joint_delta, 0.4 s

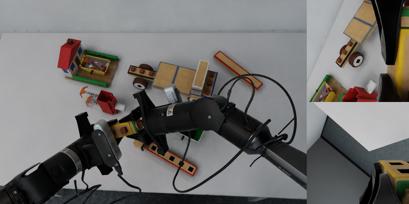R joints 48 90 -73 46 40 73, 212 88 250, 8 80 -60, -74 -35 -57, 31. L joints -50 48 -35 25 29 13, 209 122 234, 66 -48 -58, -75 -34 -57, 31. Camera 1 -6 849, 41 6 -91, 1 -100 -6

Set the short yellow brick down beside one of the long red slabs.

R500500502511500488469 L496499499512502487469
